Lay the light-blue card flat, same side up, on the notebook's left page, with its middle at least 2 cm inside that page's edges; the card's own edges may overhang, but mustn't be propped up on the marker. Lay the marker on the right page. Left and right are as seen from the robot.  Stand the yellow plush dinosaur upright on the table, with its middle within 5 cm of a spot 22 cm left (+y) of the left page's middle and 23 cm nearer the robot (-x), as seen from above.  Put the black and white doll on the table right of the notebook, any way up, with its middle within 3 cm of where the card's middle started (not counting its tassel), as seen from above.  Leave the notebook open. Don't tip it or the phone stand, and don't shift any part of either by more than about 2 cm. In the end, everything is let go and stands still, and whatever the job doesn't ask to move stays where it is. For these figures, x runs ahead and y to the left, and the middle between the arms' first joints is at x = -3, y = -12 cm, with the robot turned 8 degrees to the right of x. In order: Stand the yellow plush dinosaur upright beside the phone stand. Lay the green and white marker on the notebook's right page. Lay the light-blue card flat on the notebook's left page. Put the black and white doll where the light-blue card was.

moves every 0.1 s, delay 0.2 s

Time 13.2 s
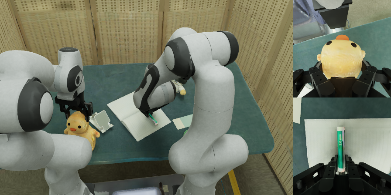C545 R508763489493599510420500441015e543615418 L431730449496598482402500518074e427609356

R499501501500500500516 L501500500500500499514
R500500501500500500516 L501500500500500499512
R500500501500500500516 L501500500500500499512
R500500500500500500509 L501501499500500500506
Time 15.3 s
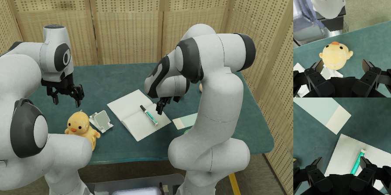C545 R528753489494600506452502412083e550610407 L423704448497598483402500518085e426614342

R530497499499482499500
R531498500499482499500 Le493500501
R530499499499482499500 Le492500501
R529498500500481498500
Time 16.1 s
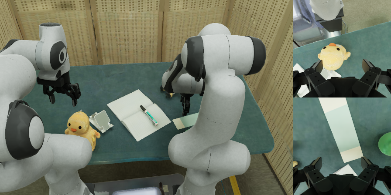C545 R553752489497600502505502400085e555609405 L421703448497598483402500518085e424615341

R513499500500489499500
R517499499499490499500
R514499500499493500500
R508498501500494500500
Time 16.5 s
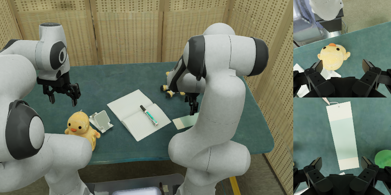C545 R560752489499600501520501402085e557609405 L421703448497598483402500518085e424615341

R506499500500495500500 Le493501500
R508500499500495500500 Le493501500
R508500499500495500500
R507500500500496500500
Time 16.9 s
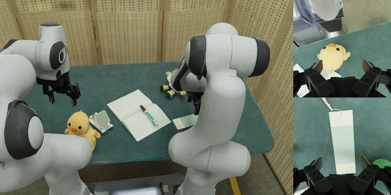C545 R564751489499600500528501404085e558609405 L421703448497598483402500518085e424615341

R507499500500496499500
R505499501500497499500
R503500500
R500500500
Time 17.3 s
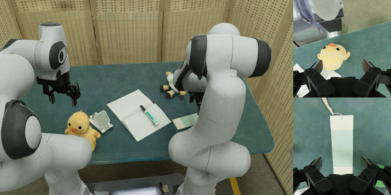C545 R566751489500600500533500406085e558609405 L421703448497598482402500518085e422615341

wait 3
R500511499
R500522499
R500532499
R500532499
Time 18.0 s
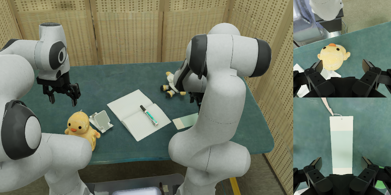C545 R567753489500600500534500406085e559610407 L421703448497598483402500518085e422615341

R499527500
R499525501
R500520502
R500516501
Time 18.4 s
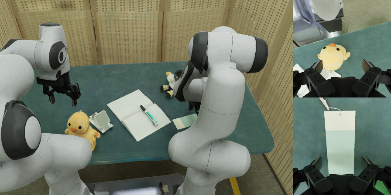C545 R567766488500600500534500406085e561614417 L421703448497598483402500518085e422615341

R500507501
R500502501
R500499501500500500465
R500499501500500500465
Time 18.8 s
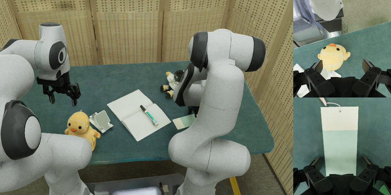C545 R567771488500600500534500406085e563617422 L421703448497598483402500518085e422615341

R500500500500500500468
R500500501500500501478
R500502499499500501484
R500502500500500501484
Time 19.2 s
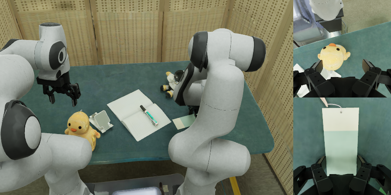C545 R567771488500600500534500406066e562617421 L421703448497598483402500518085e422615341

R500502500500500500484
hold
hold
hold
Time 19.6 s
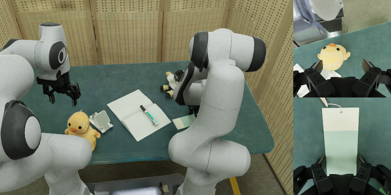C545 R567771488500600500534500406066e563617421 L421703448497598483402500518085e422615341

hold
R500489500
R500477500
R499464499
R499460498
R499477498
R500493498
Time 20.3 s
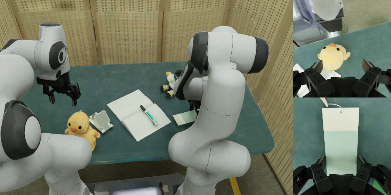C545 R567761489500600500534500406066e561613414 L421703448497598483402500518085e422615341

R500504498
hold
hold
hold
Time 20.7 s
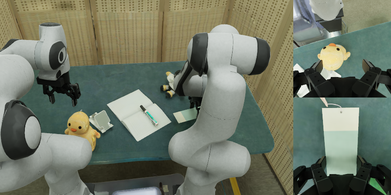C545 R567758488500600500534500406066e560611410 L421703448497598483402500518085e422615341

hold
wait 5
R487498498500499500490
R474496496500498500490
R464495495500497500490
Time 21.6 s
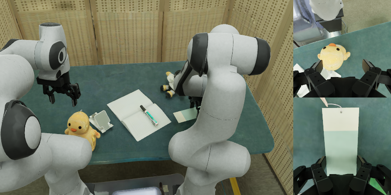C545 R567758488500600500534500406066e560611410 L421703448497598483402500518085e422615341

R465495494
R468496495500498500490
R467496495500497500490
R465495497500497500490
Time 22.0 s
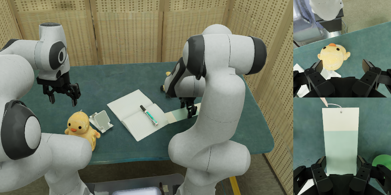C545 R553756486499600500538500408066e556610407 L421703448497598483402500518085e422615341

R465495498500498500490
R466495500500498500490
R466495501499497500490
R466495503499497500490
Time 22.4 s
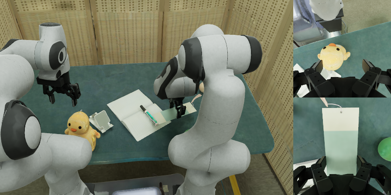C545 R539754484499600500542501409066e552609405 L421703448497598483402500518085e422615341

R466495505500497500490
R466496507500497500490
R467496508500497499490
R468495512
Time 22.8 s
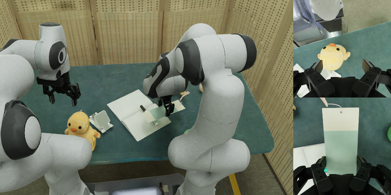C545 R525751485499600500547500412066e549609405 L421703448497598483402500518085e422615341

R468496514500498500490
R469497516500497500490
R471497518
R472496521500498499490
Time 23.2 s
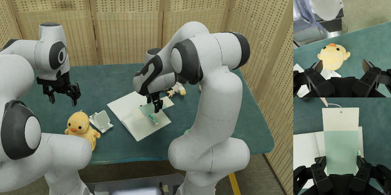C545 R511749489499600500550500414066e547611409 L421703448497598483402500518085e422615341

R473496523499497499490
R475496525499497499490
R476497526500498500490
R476498526500498500490
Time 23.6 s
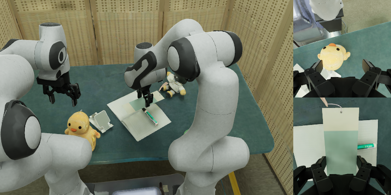C545 R500747498499600500554500416066e545614415 L421703448497598483402500518085e422615341

R476501525500497499490
R476508525500496499490
R477514525500497499490
R484524520
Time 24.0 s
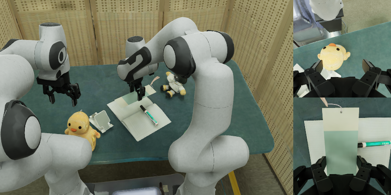C545 R490747507499600500558500418066e542619424 L421703448497598483402500518085e422615341

R488528516
R494519508
R497517505
R500516503
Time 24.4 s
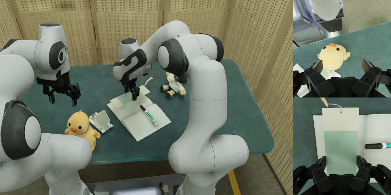C545 R483756514499600499559499419066e539627433 L421703448497598483402500518085e422615341

R500521503
R499518503
R499511503
R499508502
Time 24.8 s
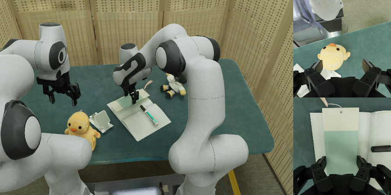C545 R483762514499600499559499419066e538631436 L421703448497598483402500518085e422615341

R500511501
R500511502
R501509503
R500508502
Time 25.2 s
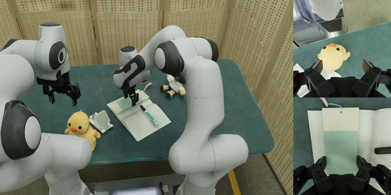C545 R483766514499600499559499419066e537633438 L421703448497598483402500518085e422615341

R500507502
R500505502
R500502502
R500501502501500499519
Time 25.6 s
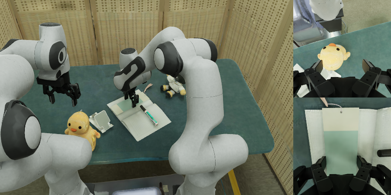C545 R483768514499600499559499419066e537634439 L421703448497598483402500518085e422615341

R500501501501500499519
R500501501501500500519
R500501501500500500511
hold
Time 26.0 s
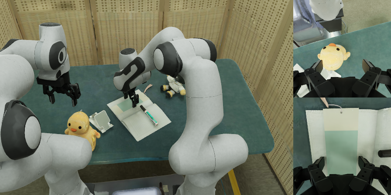C545 R483768515500600499559500419074e536634439 L421703448497598483402500518085e422615341

hold
hold
hold
hold
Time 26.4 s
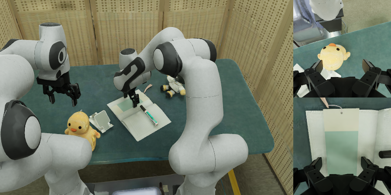C545 R483769515500600500559500419085e536634439 L421703448497598483402500518085e422615341

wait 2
R501484500
R502469500
R509456503
R515458504500499501500
R522471507499494501500
R524479508499489501500
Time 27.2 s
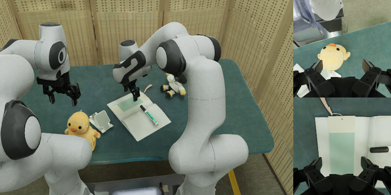C545 R485755516500600500559500420085e539628434 L421703448497598483402500518085e422615341

R525485510499489500500
R526487512500490500500
R528490512500490500500
R529492513500490501500
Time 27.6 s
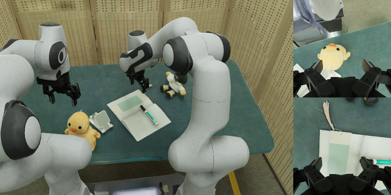C545 R495747521500600500570500429085e544624431 L421703448497598483402500518085e422615341

R530492513500490501500
R529492512499490501500
R528492512499491500500
R527492512500491500500
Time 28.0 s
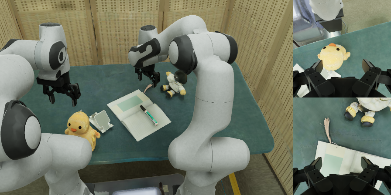C545 R507743527500600500580500440085e548624431 L421703448497598483402500518085e422615341

R528492514500490501500
R529492513500490501500
R530492513499491501500
R528492513500490500500
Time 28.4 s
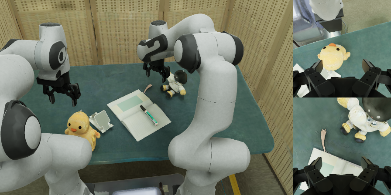C545 R519740532500600500588500452085e553623431 L421703448497598483402500518085e422615341

R527493513500490500500
R528493514500490500500
R529493514499490501500
R529493514500491501500
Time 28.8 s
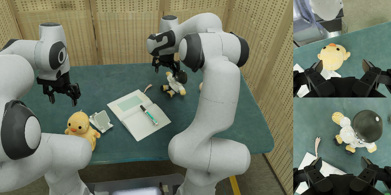C545 R532737537500600500594500465085e557624432 L421703448497598483402500518085e422615341

R516496508500495501500
R513496506500495500500
R512496507499494500500
R519495510500494500500
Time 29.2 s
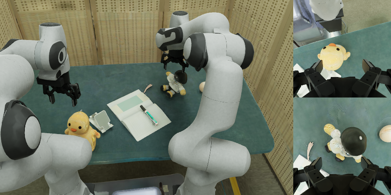C545 R542734542500600500597500476085e561626433 L421703448497598483402500518085e422615341

R513498506500497500500
R507500503500497500500
R505498503500497500500
R510497505500497500500
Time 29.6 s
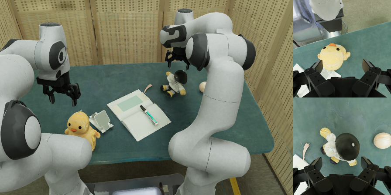C545 R547733545500600499598500483085e563627434 L421703448497598483402500518085e422615341

R509498505
R506500503500498500500
R505499503500497500500
R507498503
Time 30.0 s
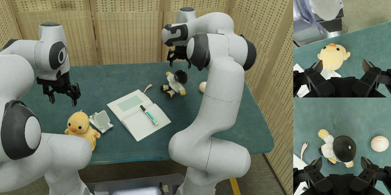C545 R550732546500600499599500486085e563627435 L421703448497598483402500518085e422615341

R507499503500499500500
R503500502
hold
hold
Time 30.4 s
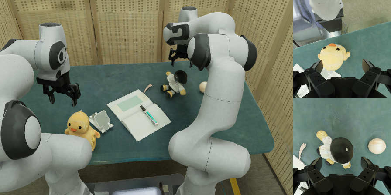C545 R552731547500600499599500489085e564628435 L421703448497598483402500518085e422615341

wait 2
R500513500
R501525499
R501535499
R501534499
R500525500
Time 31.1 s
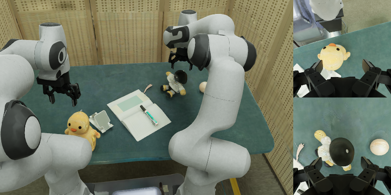C545 R552738547500600499599500489085e565630437 L421703448497598483402500518085e422615341

R500521500
R500511501
R501503500
R501499500500500500460
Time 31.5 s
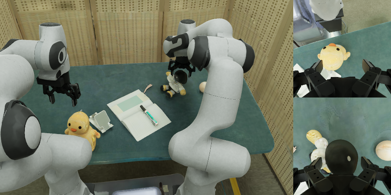C545 R553748547500600499599500489085e565633440 L421703448497598483402500518085e422615341

R501500499500500500460
R500501499500500500460
R500502498500500500460
R500502498500500500460
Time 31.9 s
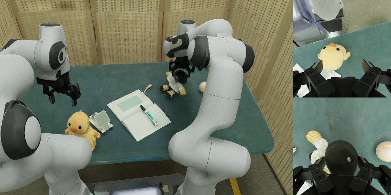C545 R553748547500600500599500489067e565633440 L421703448497598483402500518085e422615341

R500502499500500500460
R500502499499500500460
R500502499499500500460
R500502499
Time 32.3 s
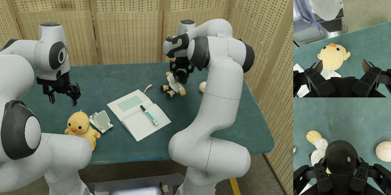C545 R553748547500600500599500489058e565633440 L421703448497598483402500518085e422615341

R500502499
R500502499
R500502499
R500493499
R500484499
R500474499
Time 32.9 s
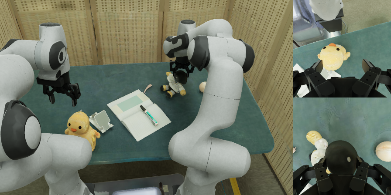C545 R553748547500600500599500489058e565633440 L421703448497598483402500518085e422615341

R499468501
R499479501
R499492501
R499500502
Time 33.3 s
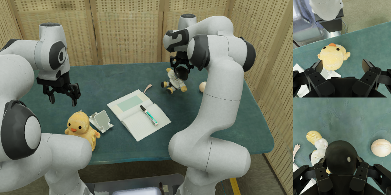C545 R553739546500600499599499489058e564630437 L421703448497598483402500518085e422615341

R499498503
R500495503
R500497501
hold
